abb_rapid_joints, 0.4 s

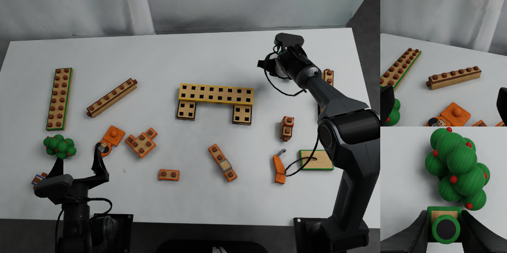R joints 13 123 -91 -23 41 41, 507 -237 85, 44 -14 -89, -26 -96 2, 30. L joints 8 -1 -1 14 19 -17, 176 349 194, 96 19 -21, 21 -97 9, 100. Camera -2 -2 869, 37 8 -93, 2 -100 -8
T_ROB_R: MoveAbsJ [13.0,122.9,-91.0,-22.7,41.2,41.2], vmax, fine, tool0;
T_ROB_R: g_MoveTo 30.4;
T_ROB_L: MoveAbsJ [8.5,-0.6,-1.2,14.3,19.4,-17.1], vmax, fine, tool0;
T_ROB_L: g_MoveTo 99.8;

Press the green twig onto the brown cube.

T_ROB_R: MoveAbsJ [7.5,114.2,-79.8,-20.0,38.3,35.8], vmax, fine, tool0;
T_ROB_R: g_MoveTo 0.0;
